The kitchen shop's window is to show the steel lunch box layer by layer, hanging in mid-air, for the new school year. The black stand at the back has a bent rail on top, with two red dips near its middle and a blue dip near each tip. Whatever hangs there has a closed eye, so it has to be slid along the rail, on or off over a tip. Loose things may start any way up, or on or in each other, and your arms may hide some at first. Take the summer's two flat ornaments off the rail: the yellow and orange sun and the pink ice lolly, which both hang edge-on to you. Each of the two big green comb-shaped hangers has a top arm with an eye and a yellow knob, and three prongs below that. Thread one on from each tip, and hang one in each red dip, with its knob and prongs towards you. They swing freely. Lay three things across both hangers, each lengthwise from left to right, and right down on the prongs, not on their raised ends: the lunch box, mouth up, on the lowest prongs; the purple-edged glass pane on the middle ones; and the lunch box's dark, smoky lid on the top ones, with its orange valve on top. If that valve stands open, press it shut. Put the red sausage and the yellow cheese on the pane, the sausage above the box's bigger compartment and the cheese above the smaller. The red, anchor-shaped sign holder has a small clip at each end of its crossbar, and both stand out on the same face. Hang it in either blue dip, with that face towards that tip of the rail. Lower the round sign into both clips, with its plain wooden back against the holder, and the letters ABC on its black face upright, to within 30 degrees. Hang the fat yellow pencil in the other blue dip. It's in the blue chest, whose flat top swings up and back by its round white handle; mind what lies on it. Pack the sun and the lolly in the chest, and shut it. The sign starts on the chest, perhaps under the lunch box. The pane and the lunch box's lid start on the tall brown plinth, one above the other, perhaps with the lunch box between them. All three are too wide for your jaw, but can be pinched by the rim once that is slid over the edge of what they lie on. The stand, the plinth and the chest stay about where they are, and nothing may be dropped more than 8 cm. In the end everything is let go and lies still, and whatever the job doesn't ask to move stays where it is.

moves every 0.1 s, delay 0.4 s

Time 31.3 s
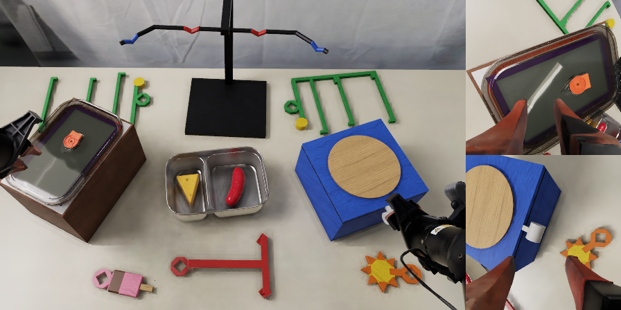C560 R578673317501588547563536431057 L410659340508590543568463564028

R496486502509492493500 L478501525505507508500
R496486502509492492500 L479503525505507508500
R495484502510491491500 L478505528505508509500
R493481502512490490500 L474509534506510510500
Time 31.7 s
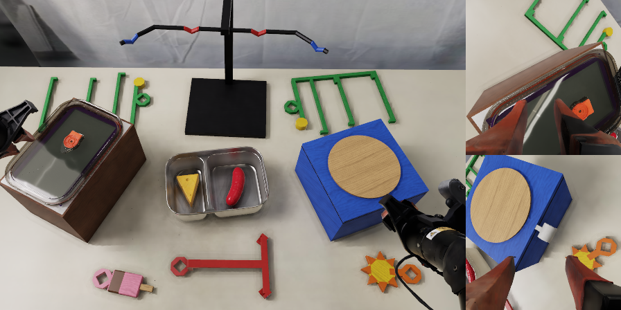C560 R575668318502583555572537441057 L402663350506589545576466555028

R493479502513489490500 L474513535506511511500
R493479501514489490500 L475515535506512511500
R492479501514489490500 L477515535505512511500
R491479500514489490500 L480516535505512511500
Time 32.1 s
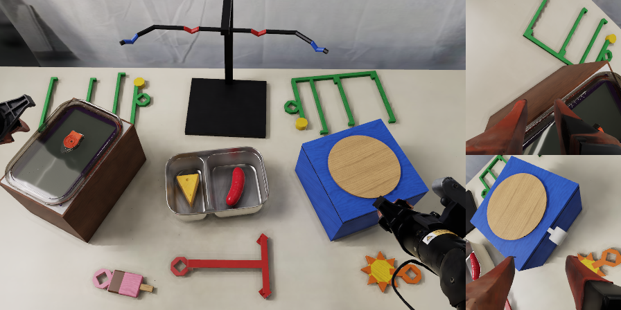C560 R572664319502578562579537451057 L395667359505588547583470547028

R492478500514490490500 L482518535506511511500
R493478499514490490500 L483519535506512511500
R493478498514490490500 L486521534506512511500
R493478498514490490500 L490522534505512510500
